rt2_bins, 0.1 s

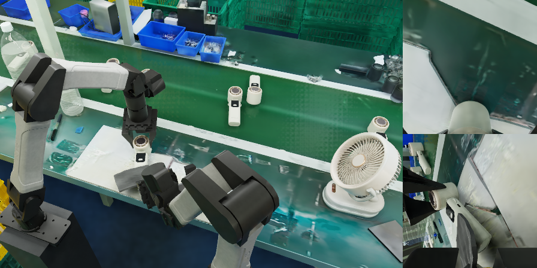R 184 52 54, 62 59 -52, -38 -36 -85, 6. L 331 124 41, 10 6 -99, 39 -92 -1, 51. Camera -269 -307 811, 66 25 -71, 35 -94 0

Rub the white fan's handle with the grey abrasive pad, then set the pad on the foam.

0 131 129 131 128 128 128 255 128 128 128 128 128 128 217
